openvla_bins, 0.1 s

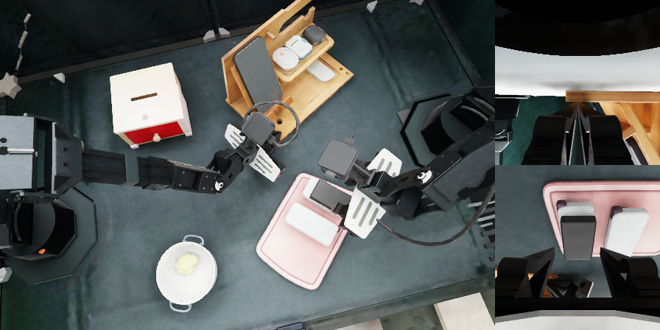R 182 58 581, -28 13 95, -53 81 -26, 54. L 69 -69 697, 67 -48 57, -70 -66 26, 0. Camera 665, -5 -32 -95

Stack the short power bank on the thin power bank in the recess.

127 130 131 128 128 128 254 128 128 128 128 128 128 0
